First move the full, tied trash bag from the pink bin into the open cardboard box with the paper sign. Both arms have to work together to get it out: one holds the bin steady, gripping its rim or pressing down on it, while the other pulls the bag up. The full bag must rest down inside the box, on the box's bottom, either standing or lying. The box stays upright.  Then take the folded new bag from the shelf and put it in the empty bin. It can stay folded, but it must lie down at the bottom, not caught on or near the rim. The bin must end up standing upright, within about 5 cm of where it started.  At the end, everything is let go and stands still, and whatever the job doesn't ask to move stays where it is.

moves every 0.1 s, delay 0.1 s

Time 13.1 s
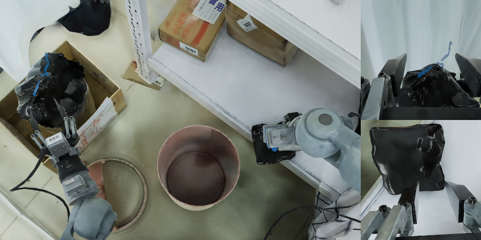C573 R570797330500595530490470595039e633706247 L420768342455498589589499545060e420754192

R489494471517509502525e463591394
R495497470517513503530e460573395
R507500469515514502519e463544402
R503511477510509502522e469522430
R498518489508505502513
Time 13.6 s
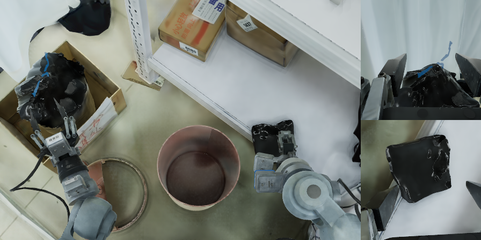C573 R565797319504583556502444583088e619732209 L420768342455498589589499545060e420754192

R499523495506503501514
R500524498505503501508e471516471
R500515499502502500505e477514480
R502506498
R502499502
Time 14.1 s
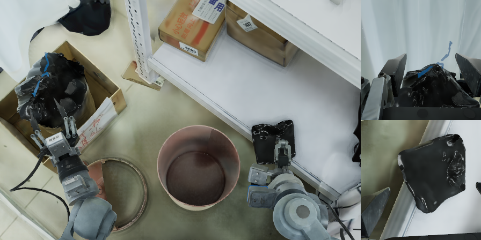C573 R565805318506579561506438578101e609738196 L420768342455498589589499545060e420754192

R501499501
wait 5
R500506506
R501512512
R501517515e478519500
R501518515e471522498
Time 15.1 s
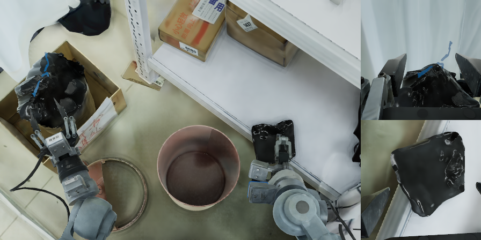C573 R565808322506578562506438578101e607740198 L420768342455498589589499545060e420754192

R503517513
R504514513
R501510503500500500478e482509494
R498508493500499501478e479506484
R500508486499500501461
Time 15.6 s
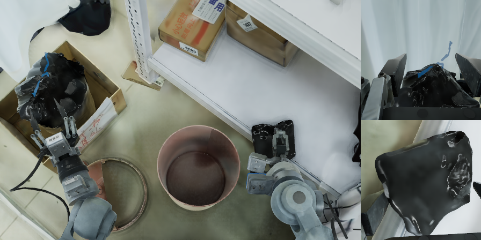C573 R565814326505578562506438578089e597747197 L420768342455498589589499545060e420754192

R502506488500501500473
R500504492499500500460e488502489
R500505493498500500468e486504492
R501504493497501500460
R501504491497501500460
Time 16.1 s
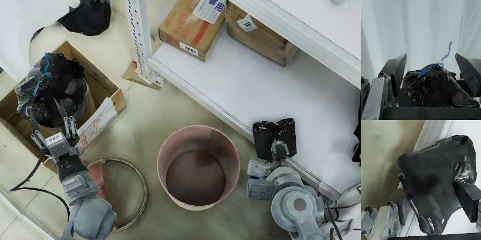C573 R565813325505577564506436576051e591748192 L420768342455498589589499545060e420754192

R501501492497501500460
R502499492497500500460e493501495
R502492493497500500460e493501495
R501485494498501500461
R500470495499501500465
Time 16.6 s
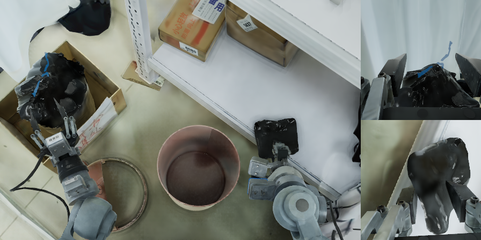C573 R565808324505578563506437577033e590748191 L420768342455498589589499545060e420754192

R500459496499500500472
R501463499499500500480
R500472501500500500489e495504503
R500484502501500500489e492504499
R499494501501500501489
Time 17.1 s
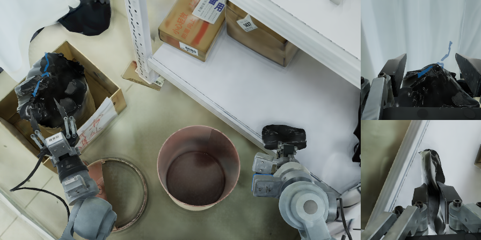C573 R566793322505579561506438579013e591748193 L420768342455498589589499545060e420754192

hold
hold
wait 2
R494494498498495500490
R489489496496490499490
R482476494494483499490
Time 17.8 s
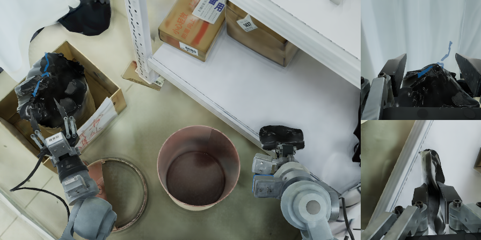C573 R564792321502580560503440580012e593748195 L420768342455498589589499545060e420754192

R474469491491477499490
R470465492491473498490e547485554
R465468491491472498490e549479564
R463478488491471497490
R461485486490471498490
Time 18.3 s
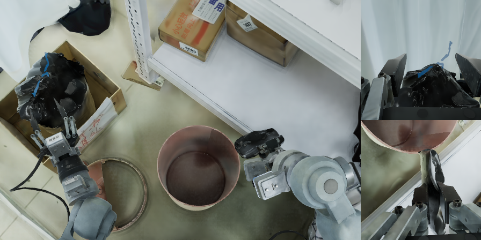C573 R545777314477590537460457581012e612740222 L420768342455498589589499545060e420754192

R459494485489471498490e535457577
R460499485490472497490e521459579
R462505486490473497490
R466508489490474497490
R473521495494485498490e490489542
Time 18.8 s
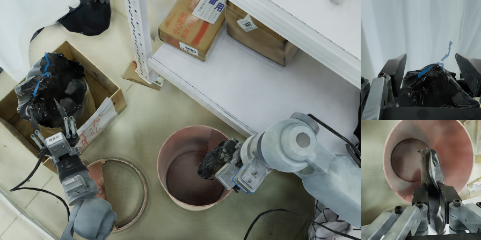C573 R522776305468595503423472557012e621727253 L420768342455498589589499545060e420754192

R482532501498494498490
R487550501
R488561505e490509505
R492567502e492507504
R494565504
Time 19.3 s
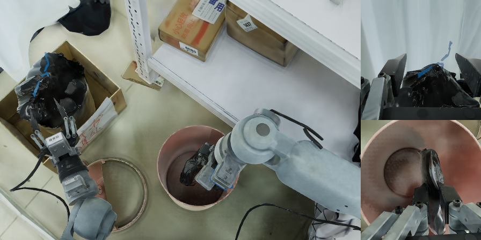C573 R514801307468595500420473553012e615730262 L420768342455498589589499545060e420754192

R493562503
R493561501499501500490
R494557502
R496555501499501500490
R498543501
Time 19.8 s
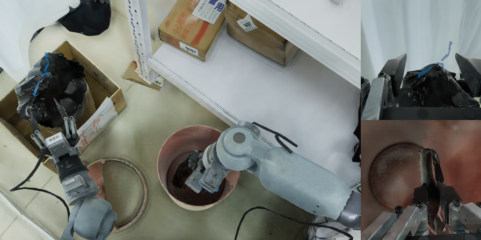C573 R509826310467594501420472553012e608737262 L420768342455498589589499545060e420754192

R503533499
R502525500
R502523499
R502514498
R503506498
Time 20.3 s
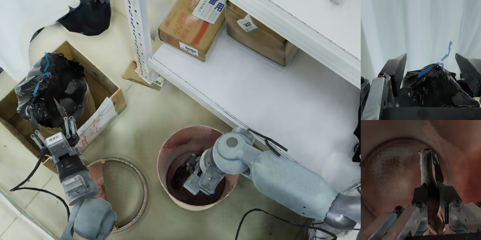C573 R508840310467594501421472554012e603741262 L420768342455498589589499545060e420754192

R502502499
R502502499
R502502499
R502502499
R501502500
R501501500
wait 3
R502501499500500499514
R504501499500500498512
R508500497498499496514
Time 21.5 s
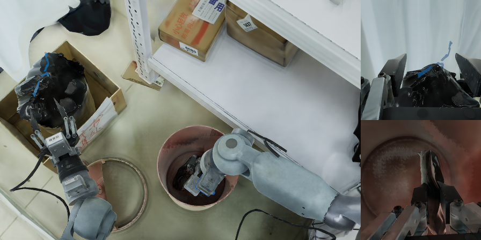C573 R510842309469595500420474554021e603741262 L420768342455498589589499545060e420754192

R511499495496499494507
R509498496496499494512
R507498497496499494510
R503487499499500498509
R498476502501501502500
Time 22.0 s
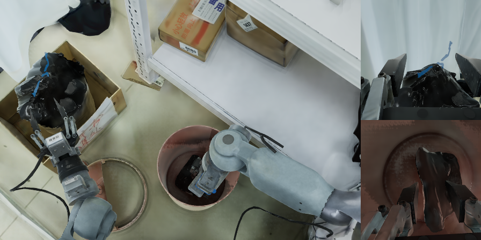C573 R516842306479598493417486554036e603740264 L420768342455498589589499545060e420754192

R498460503503500505507
R498448504504500507505
R499442504504500507509
R499442503505500507506
R502440501505500508506
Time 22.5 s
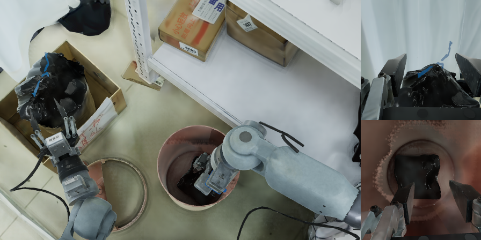C573 R517821306472596498419478554046e613733261 L420768342455498589589499545060e420754192

R505438499505500508500
R508437498506501509500
R510437496507501509500
R509453495505500506500
R504467496503499505500
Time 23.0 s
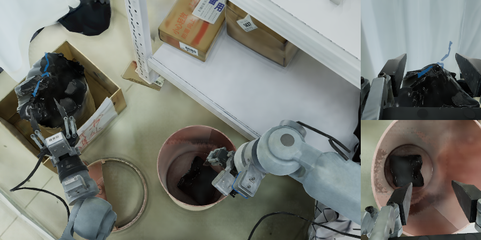C573 R523793305460591506424463554051e627718253 L420768342455498589589499545060e420754192

R500483498502499503500
R499493501
R497497500
R497497500
R497497500
R497497500
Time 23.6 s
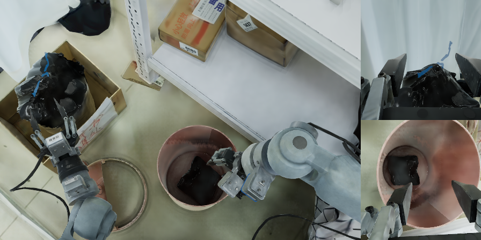C573 R523787304457590508425460552051e630714250 L420768342455498589589499545060e420754192

R498498501
hold
hold
hold
hold
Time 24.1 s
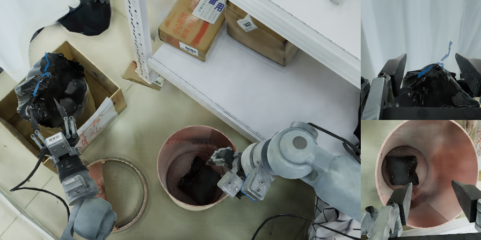C573 R523787304457590508425459552051e630714250 L420768342455498589589499545060e420754192

hold
hold
hold
hold
hold
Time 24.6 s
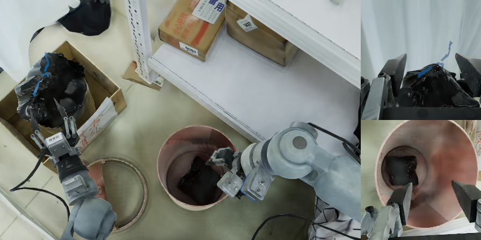C573 R523787304457590508425459552051e630714250 L420768342455498589589499545060e420754192

hold
hold
hold
hold
hold
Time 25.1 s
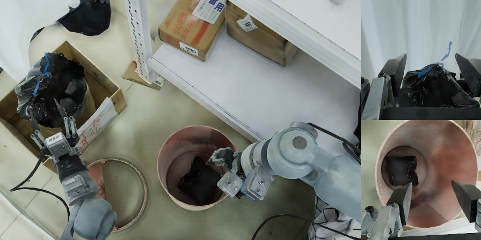C573 R523787304457590508425459552051e630714250 L420768342455498589589499545060e420754192

done
